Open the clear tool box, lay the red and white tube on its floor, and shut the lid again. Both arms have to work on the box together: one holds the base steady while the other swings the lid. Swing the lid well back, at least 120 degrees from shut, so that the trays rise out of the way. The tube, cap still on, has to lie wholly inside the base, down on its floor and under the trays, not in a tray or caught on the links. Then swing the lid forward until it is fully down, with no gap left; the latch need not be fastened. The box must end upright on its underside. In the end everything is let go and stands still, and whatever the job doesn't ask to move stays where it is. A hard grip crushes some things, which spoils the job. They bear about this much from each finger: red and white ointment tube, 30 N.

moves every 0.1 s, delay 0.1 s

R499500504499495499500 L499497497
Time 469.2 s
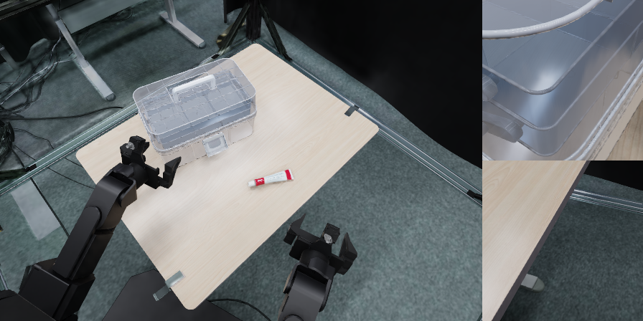C560 R552660300543536583589499454099e510671190 L451660351542537583589501454100e388671252

R495499508498490497500 L496492496
R497499512496486495500 L495487492501499499492
R496498518495482494500 L493485489501499499493
R496497520495481493500 L493484488501500499491
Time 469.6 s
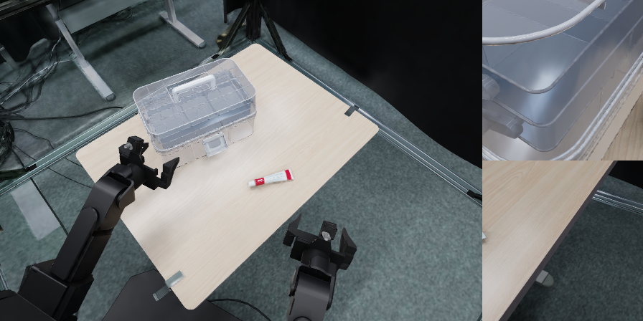C560 R549660303528538588596493472099e518668189 L450657348542537583589501454091e387671251

R497499518495481493500 L492484488501500500495
R496501518494481494500 L492484488502499501491
R496501518494481494500 L492483488503499501494
R497499518495481494494 L493484487503499502490
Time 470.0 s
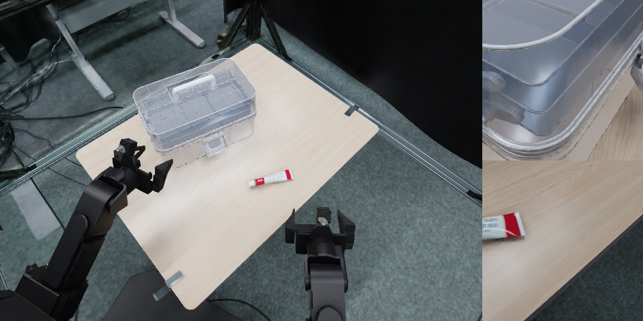C560 R547659310507542590599484500099e534663192 L449653343542537583589502454080e386670249

R497500517495482493494 L494484487503499503494
R498502517494482493500 L495484487503499503490
R496501518494481494500 L498484486503500504493
R499501518494482494500 L499486485503500504489
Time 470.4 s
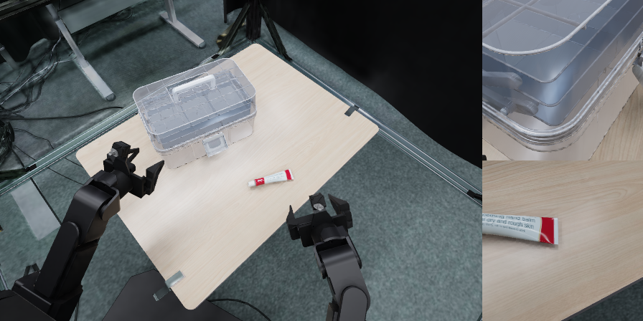C560 R544659315486549586593476528093e548655200 L446648339539538584589509455066e385670247

R499501518495482494500 L499486486504500504494
R498501517494482494500 L499487486504500504490
R498501517494482494500 L499486486503500504494
R500500518494483494494 L499486486503500503490
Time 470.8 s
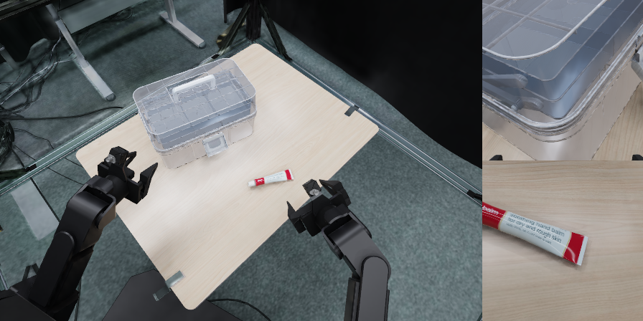C560 R541659321467556576579471554093e558646211 L445645335535537586588517456053e384670245

R501502517494483494494 L499485487504500503494
R500501517494482494495 L499488486503499504490
R501502517494483493500 L500487486503500504494
R500502519494483493500 L501487485503500503490
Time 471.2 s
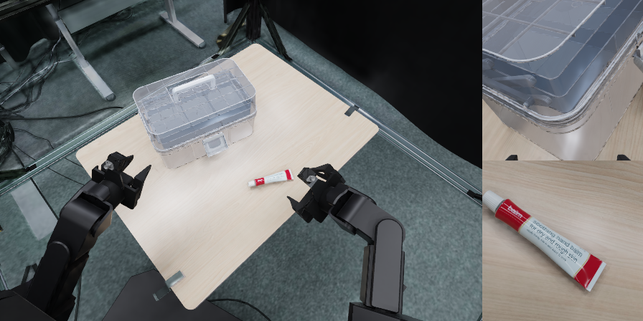C560 R540659327454564562559470575086e564636225 L445641330532536587587525457040e384670244

R496502519494483494500 L499486486504500503494
R493501520494482494500 L500488485502500503490
R495500519494482494500e504453546 L498487486503499504494
R496498518494483494495e503444547 L500485486503500502490
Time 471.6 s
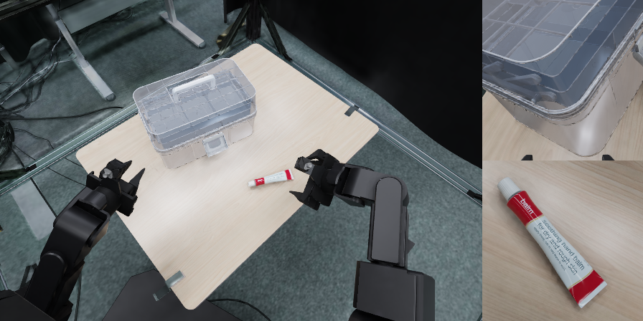C560 R537659333444570544535472589086e566621241 L444637326529535589585534459026e384670243

R500500516493482490495 L499487486503500503494
R497501516493482491500 L499486486503500503490
R494502516493482491500 L500488485502500503494e498500501
R497502514494483491500 L499487487503499503492e498500502
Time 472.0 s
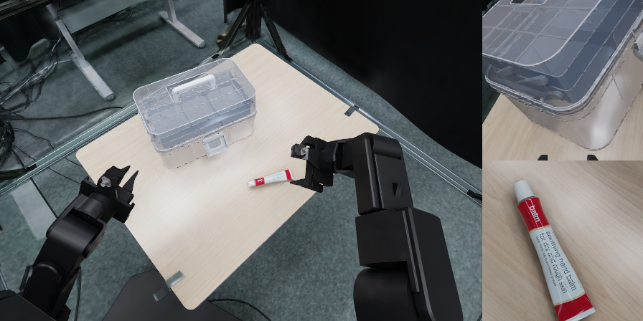C560 R535658339440577523507476597081e563601259 L443633321526534590583540461013e384670242

R502503512494486491500 L500488489503501502500
R505503510495490492500 L498490492503501502500
R506502506497496493500 L498493495
R506500506498496494500 L498494494502500501494
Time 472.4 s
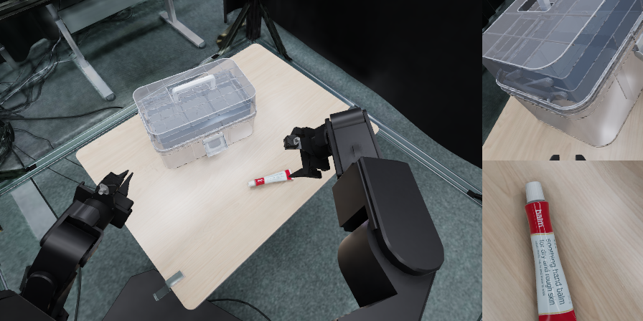C560 R533659342443582509489482598081e552590272 L444630319526533591581544462007e384670243

R502498507499493496500 L498494494502499502494
R504498510498492493500 L499493492
R498496511498491495500 L499492493501500501500
R501497509499495494500 L499493494e499500503
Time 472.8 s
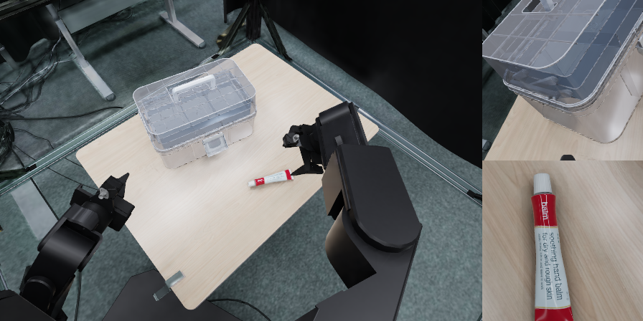C560 R532660344444583500477485596081e545587278 L443630317524533591579548462000e384670243

R506498505500499495500 L499494497
R506496502e495494503 L500495498
R508497502500501497500 L499495500
R506495502 L499495500
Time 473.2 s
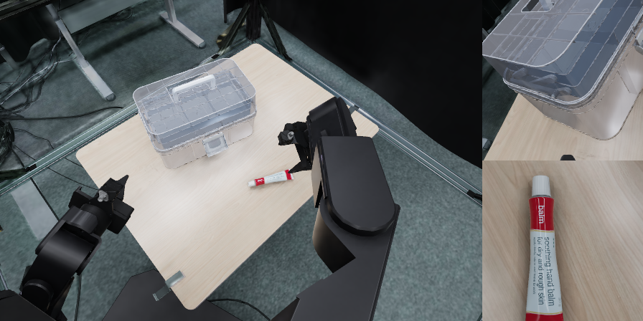C560 R532660345446584498476486596081e540586281 L443629316524533591580547462000e384670243

R506496503 L499495500
R501496502 L499497499
R501498501
hold
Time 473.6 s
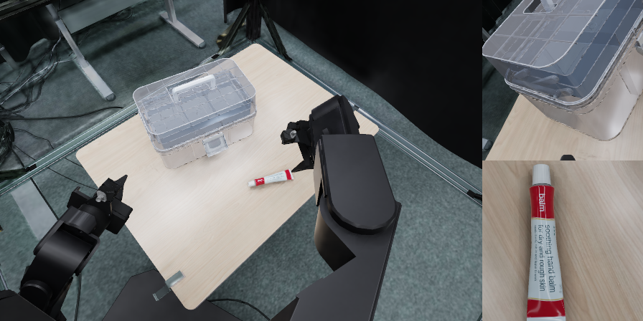C560 R534659345448585499476486596081e540585281 L443628316524532592580547463000e384670243

hold
hold
hold
R490509496
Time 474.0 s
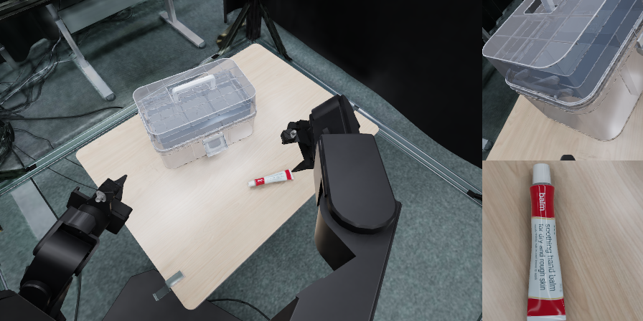C560 R534659345448585499476486596081e541585281 L443628316524532592580547463000e384670243

R481519493
R468525488500496503495
R467533483498496504495
R468536481497497504500
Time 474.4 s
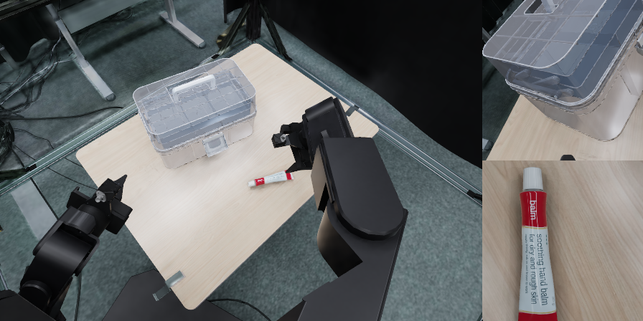C560 R528665344451587501475485596076e543588279 L443628316524532592580547463000e384670243

R477525487498498503500
R484520491499499504500
R490520494
R491524492
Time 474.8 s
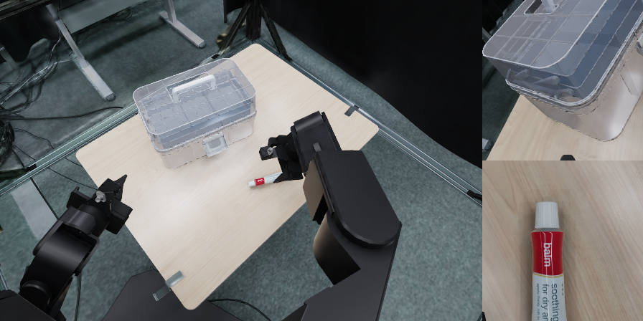C560 R522672342450587500473485595076e544593278 L443628316524532592580547463000e384670243

R492520492
R495516495498500501495
R497514497499500501495
R495517496499500501495
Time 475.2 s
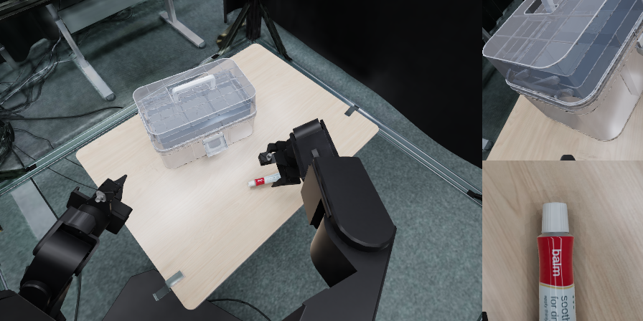C560 R522675341449586500475485595071e543596278 L443628316524532592580547463000e384670243

R495519494
R495519494
R496516495498499500492
R496515495498499500495
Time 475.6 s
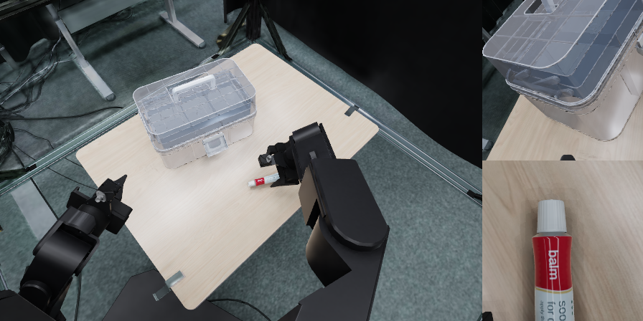C560 R522678341448585500475484595065e542597279 L443628316524532592580547463000e384670243

R497515494498499499492
R497515494498500499492
R496513494498499500492
R495511494498499500492
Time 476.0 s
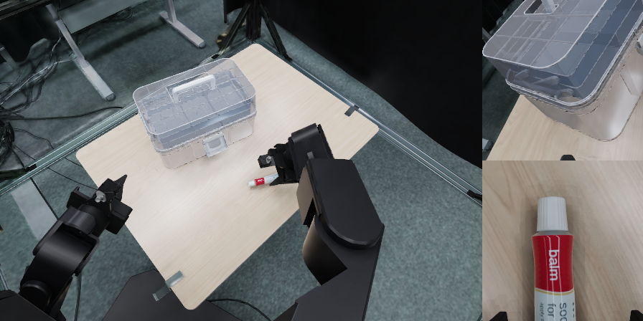C560 R522679341448585500475485596053e541598279 L443628316524532592580547463000e384670243

R496511494499499499492
R495510494499499500492
R494509494498499502492
R495507495499499501492
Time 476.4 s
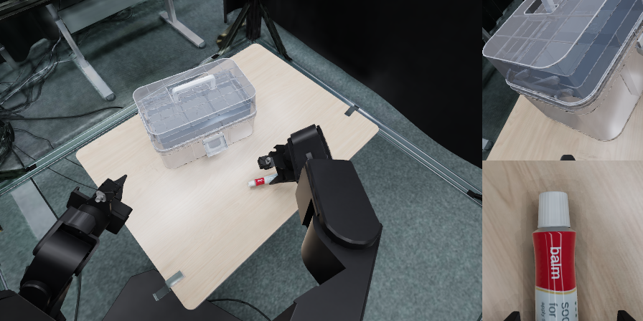C560 R521681340448585499474486596040e540599279 L443628316524532592580547463000e384670243

R499504499500500499492
R499500500500500500492
R498500500500500501492
R499500500500500501492
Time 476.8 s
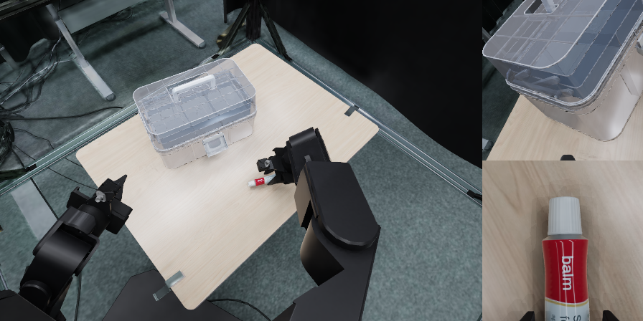C560 R521682340449586499474486596028e540600279 L443628316524532592580547463000e384670243

R500500500500500500492
R500500500500500500492
R500500500500500500495
R500500500500500500495
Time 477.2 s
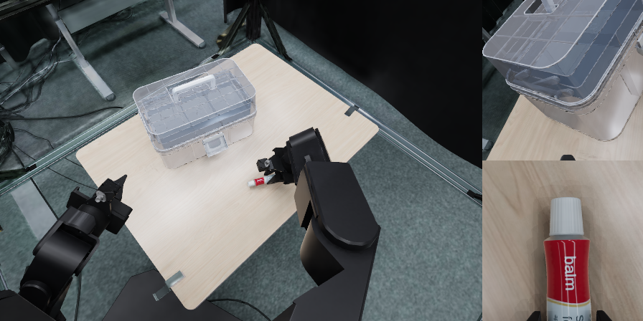C560 R521682340448586498474486596025e540600279 L443628316524532592580547463000e384670243

R500500500500500500506
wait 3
R497487499
R495474498500501500500
R483457497501502502500
